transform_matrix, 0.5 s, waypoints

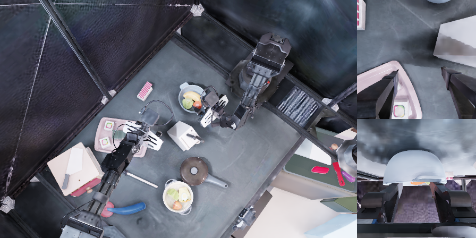R 112 -222 57, 86 -2 -51, 3 100 1, 43. L 163 -3 132, 11 -57 -81, -98 -19 0, 54. Camera -121 151 1301, 19 -21 -96, -75 -66 -1
right matrix: -0.510 0.026 0.860 0.112 0.025 1.000 -0.015 -0.222 -0.860 0.014 -0.510 0.057; gripper: 0.043
left matrix: 0.158 -0.981 0.112 0.163 -0.796 -0.194 -0.574 -0.003 0.585 0.001 -0.811 0.132; gripper: 0.054

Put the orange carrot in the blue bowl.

right matrix: -0.501 0.023 0.865 0.083 0.019 1.000 -0.015 -0.218 -0.865 0.009 -0.501 0.091; gripper: 0.044
left matrix: 0.158 -0.981 0.113 0.163 -0.796 -0.194 -0.574 -0.003 0.585 0.001 -0.811 0.132
